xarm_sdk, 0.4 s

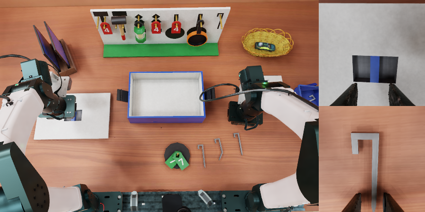R 261 -232 13, 0 0 -100, -13 -99 0, 25. L 286 332 69, 14 4 -99, 2 -100 -4, 33. Camera 56 26 795, 32 1 -95, -1 -100 -1
right.set_servo_cartesian([261.3, -232.0, 13.0, -179.9, 0.3, -7.6])
right.set_gripper_position(222)
left.set_servo_cartesian([285.7, 332.3, 69.1, -177.8, -8.1, 0.6])
left.set_gripper_position(295)

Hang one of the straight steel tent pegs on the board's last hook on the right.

right.set_servo_cartesian([267.1, -234.0, 12.3, -179.8, -0.1, -8.2])
right.set_gripper_position(221)
left.set_servo_cartesian([285.7, 332.3, 69.1, -177.8, -8.0, 0.6])
left.set_gripper_position(286)
